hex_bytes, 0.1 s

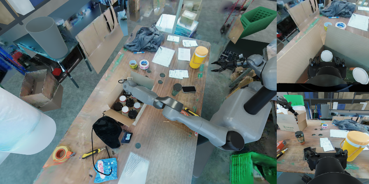R 692 956 836, -79 56 25, 29 -3 96, 89. L -66 1040 679, -3 81 58, 100 0 6, 72. Camera 1186, 0 86 51, 100 0 0

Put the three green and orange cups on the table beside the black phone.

8008008008008008000007FE80481C800800800322
